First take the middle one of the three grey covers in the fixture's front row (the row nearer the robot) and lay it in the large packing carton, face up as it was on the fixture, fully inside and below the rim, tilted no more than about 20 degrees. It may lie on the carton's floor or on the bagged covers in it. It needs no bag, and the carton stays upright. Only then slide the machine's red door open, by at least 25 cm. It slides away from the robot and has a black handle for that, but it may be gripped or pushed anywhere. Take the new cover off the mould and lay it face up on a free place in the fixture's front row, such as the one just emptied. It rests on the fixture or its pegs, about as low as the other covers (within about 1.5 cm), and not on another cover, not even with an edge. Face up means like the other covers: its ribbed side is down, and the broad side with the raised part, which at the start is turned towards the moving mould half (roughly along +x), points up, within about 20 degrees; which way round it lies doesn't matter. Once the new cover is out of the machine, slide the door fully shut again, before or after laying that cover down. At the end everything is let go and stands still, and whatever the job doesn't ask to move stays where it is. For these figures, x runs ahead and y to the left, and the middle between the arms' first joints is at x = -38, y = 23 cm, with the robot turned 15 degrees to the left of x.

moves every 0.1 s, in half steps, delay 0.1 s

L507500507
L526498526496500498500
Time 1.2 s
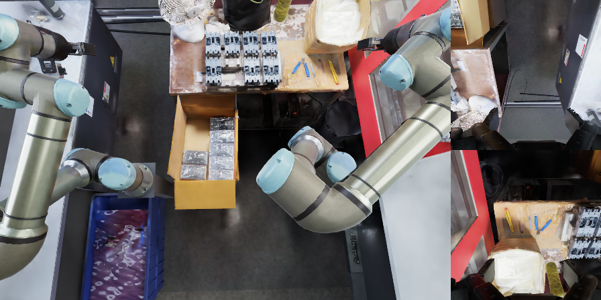C576 R620677384498588547400499498087 L380675376500588548400502496088

L555498553491502495500
L590500578487504493500
L622508599485504491500
L657516614483504492500
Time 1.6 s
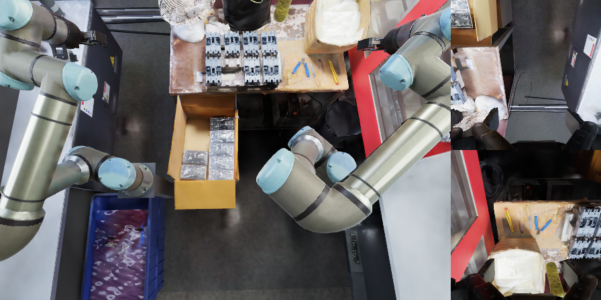C576 R620677384498588547400499498087 L391675386503590543400505497088

L688532621479502492500
L722550618477504494500
L747572610476502496500
L768592592474502498500
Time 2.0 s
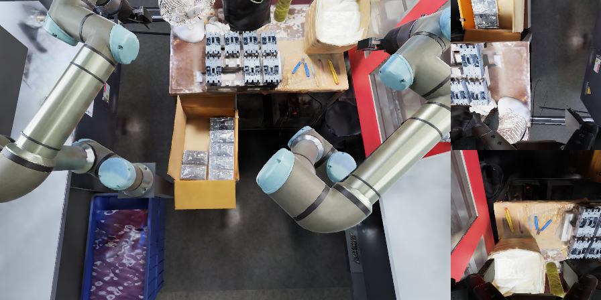C576 R620677384498588547400499498087 L426682408508595530400509498088

L777612569474502500500
L781630540474502502500
L774644513476500504500
L758650490478500506500
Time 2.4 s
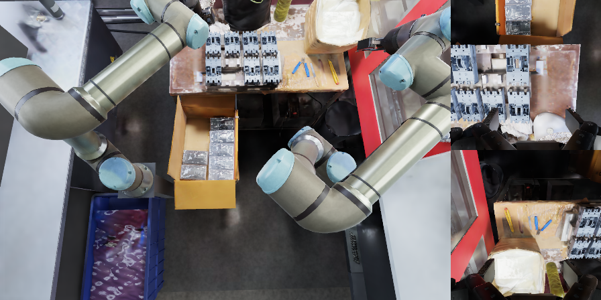C576 R620677384498588547400499498087 L477702420508599514400508498088

L732650471483500508500
L699640458485500509500
L660622453489500509500
L617596459491500507500
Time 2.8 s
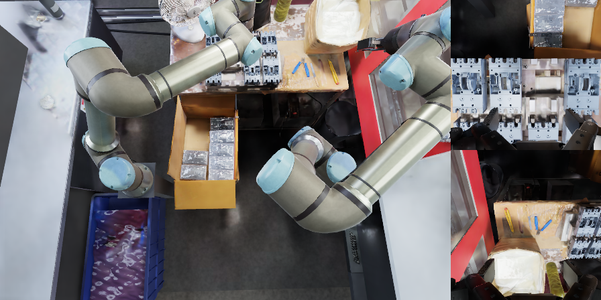C576 R620677384498588547400499498087 L518729415503600503400503497088

L570560471494500505500
L531526487
L508508495
hold
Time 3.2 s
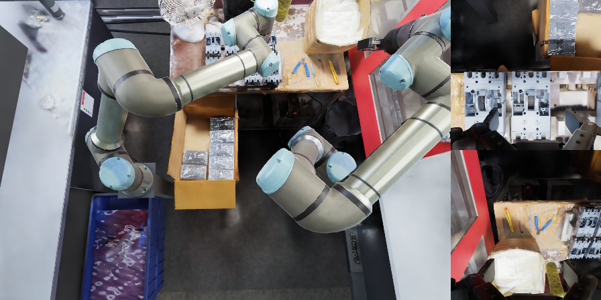C576 R620677384498588547400499498087 L530739410500600500400500497088

hold
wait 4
R500500500499490494478 L500512500500500500467
R500500500501480490478 L498524502500500500467
R500500500501472486478 L496532502500500500469
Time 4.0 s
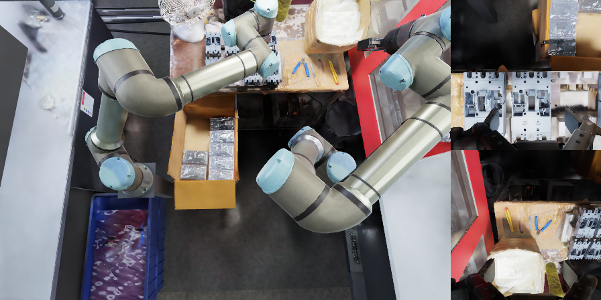C576 R620678384498588547400501494079 L530740410500600500400500497079

R500498500501472486494 L496532502500498500484
R500500500501472484500 L494532503
R500500500501472484500 L496534502
R500500502503470484500 L494534503
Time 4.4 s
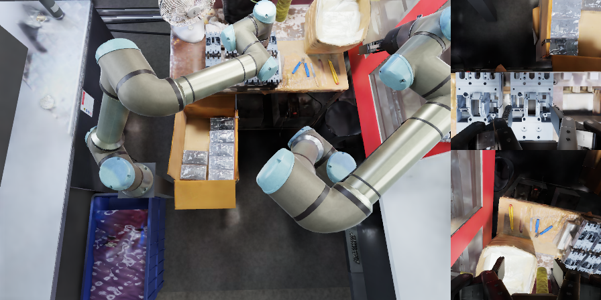C576 R620677384498588547403510477065 L530746410500600500400500496055

R500502500501472486500 L496532502
R500500500501442470500 L496528502
R500500500502412454500 L498526502
R500500500503390442500 L498518500
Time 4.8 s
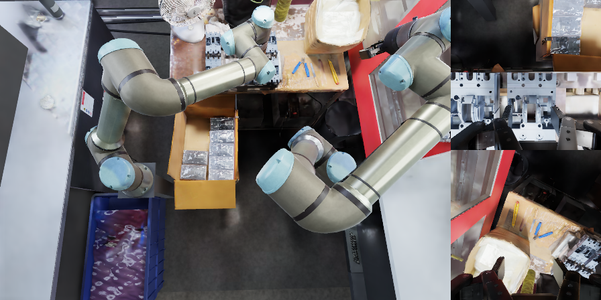C576 R620678384498588547416524451065 L530752410500600500400500496055

R500500500503390444500 L498514500
R500500500503390444500 L498506500
R500500500503388444500
R500498502505390441500 L498500500500500500460
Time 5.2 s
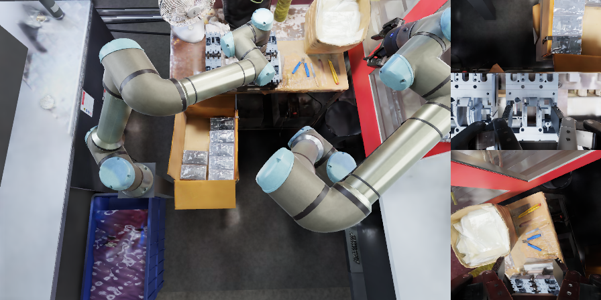C576 R619678384497588546482545413065 L530754410500600500400500496055

R502498502505390441500 L498500500500500500460
R500498500502422460500 L498490502500500500460
R500500500500456478500 L498478500500500500462
R500498500501482490500 L498468500500500500478
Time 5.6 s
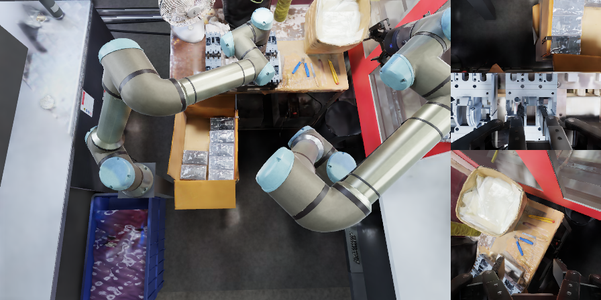C576 R619677384497589546548542423065 L529753410500600500400500496021

R500498500501482490500 L498462500500500498480
R500500500501484492500 L498470500500500498480
R500502500499486492500 L500476502502500498480
R500500502501488494500 L500478502
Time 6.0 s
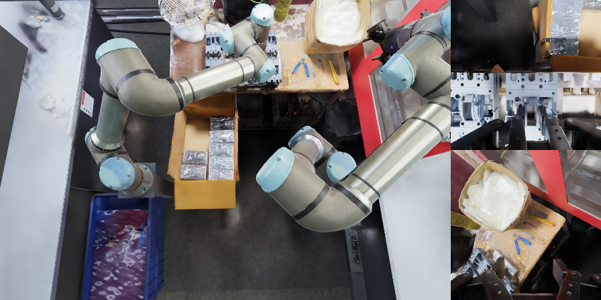C576 R619677384497589546558539429065 L529749410500600500400500496021

R500500500501488494500 L500478502
R502500500501488494500 L502480500
R500500500499490494500 L502480500
R500502500500492496500 L502482500
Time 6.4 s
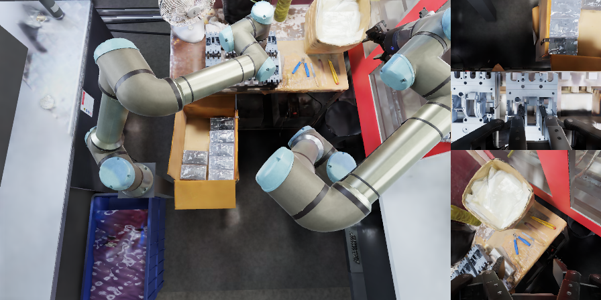C576 R619677384497588547565537434065 L529746410500600500400500496020

R500500500500492496500 L500482500
R500500500500492496500 L502484502
R500500500500494496500 L500484502
R500500500500494498500 L502486502
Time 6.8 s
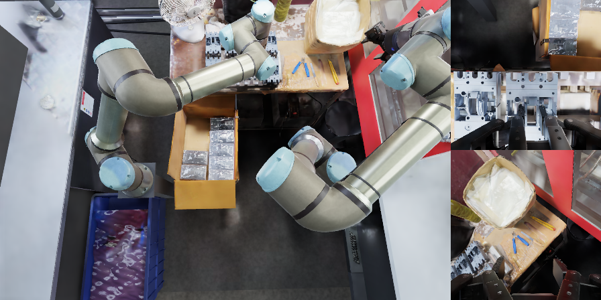C576 R619678384497589546569535437065 L529744410500600500400500496020

L500488500
R500498500502494498500 L500488500
L500488500
R500498502502494496500 L500488500
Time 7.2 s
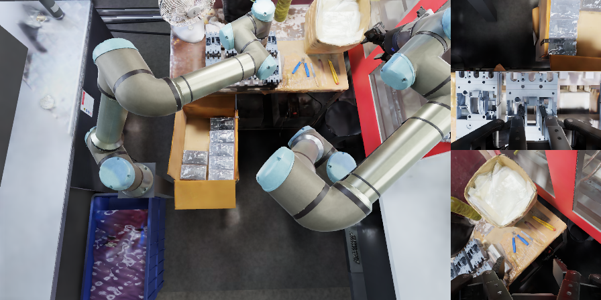C576 R619677384497589546572535439065 L529743410500600500400500496020

L500488500
R500502500500494496500 L500486502
L502486502
R500502500500494498500 L502486502
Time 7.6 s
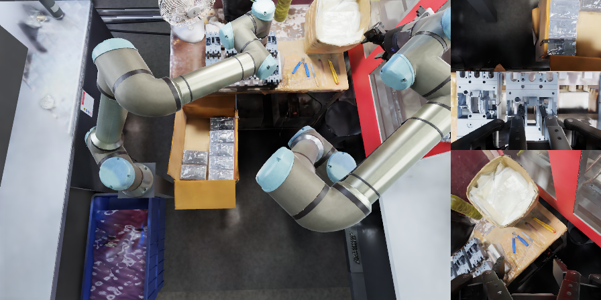C576 R619677384497588547574533442065 L529742410500600500400500496020

L500488500
R500500500500494498500 L500488500
L500488500
L500492500
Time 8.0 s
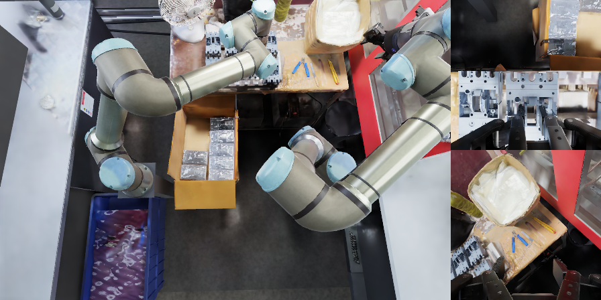C576 R619677384496589546576532444065 L529741410500600500400500496020

L500492502
L500492502
L500492502
L500496500
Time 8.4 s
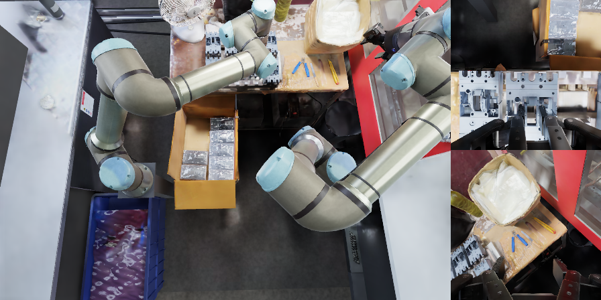C576 R619677384496589546576532444065 L529741410500600500400500496020

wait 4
L499500492
L499502472
L494508440
L490512409498502502490
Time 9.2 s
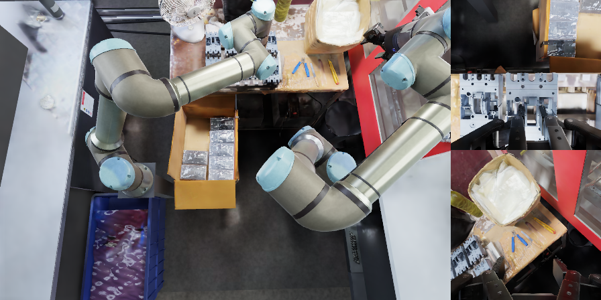C576 R619677384497589546576532444065 L529741407501600501400501496020

L479518383500504502490
L469522364
L454528354500504500490
L440534347498504500490
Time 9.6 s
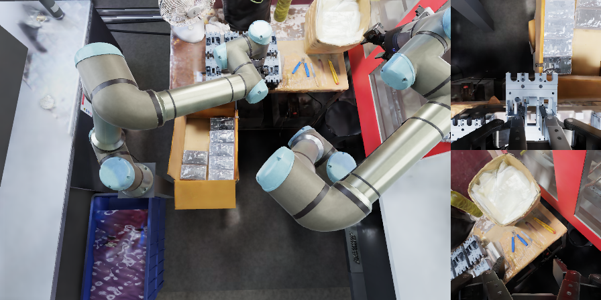C576 R619677384497589546576532444065 L524744386500600501400500498020

L426540346500506500490
L414544351
L405546366500504500490
L403548382498504500490
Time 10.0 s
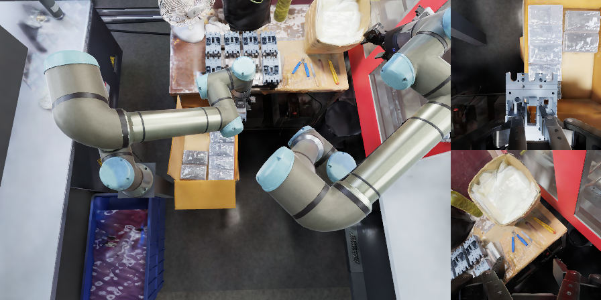C576 R619677384497589546576532444065 L510751358500600501400500501020

L408546400
L420540419500504500490
L436532440
L459520466
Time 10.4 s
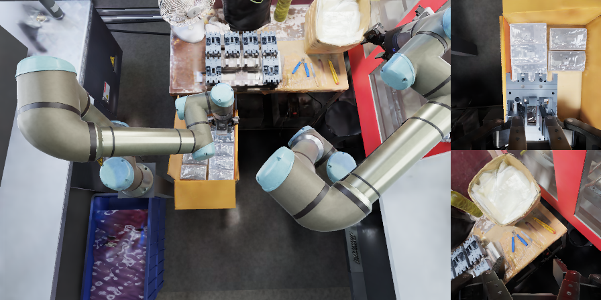C576 R619677384497589546576532444065 L494759341500600500400500503020

L481510486
L496504496
hold
hold
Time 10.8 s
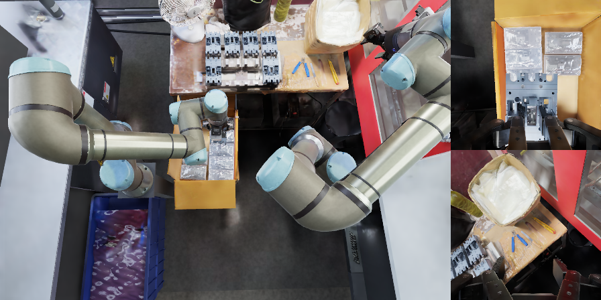C576 R619677384497589546576532444065 L491761337500600500400500504020

hold
L502510500
L510536503
L518574504
L525610506
L520634504
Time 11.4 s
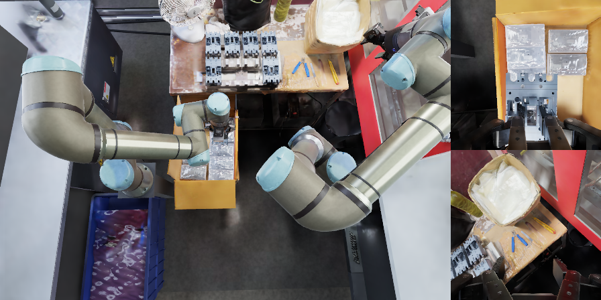C576 R619677384497589546576532444065 L493769338500600500400500504020

L514650503
L500656500
L488654497
L478640496
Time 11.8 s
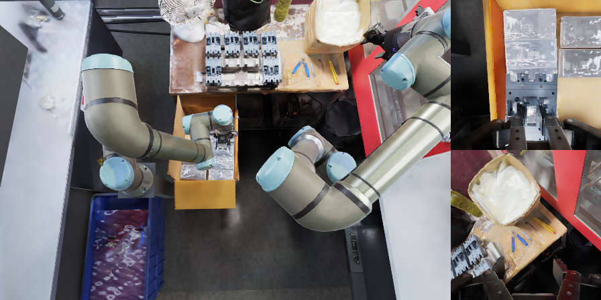C576 R619677384497589546576532444065 L496796339500600500400500504020

L473620494
L473590494
L480556496
L490526497
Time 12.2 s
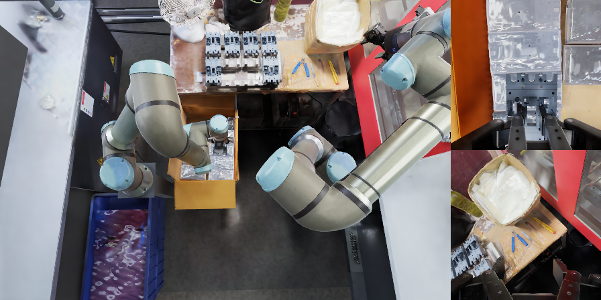C576 R619677384497589546576532444065 L492816338500600500400500504020

L496508498
hold
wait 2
R497502488492500501500 L498508500
R494504476484500503500 L498514500
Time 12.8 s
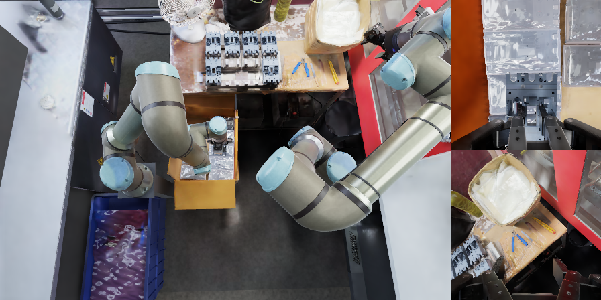C576 R619677384497589546576532444065 L491818337500600500400500504020

R491504469478500504500 L500520500
R491504471480500506500 L502516500
R491502471480498504500 L500512500
R491502469482498504500 L500508500
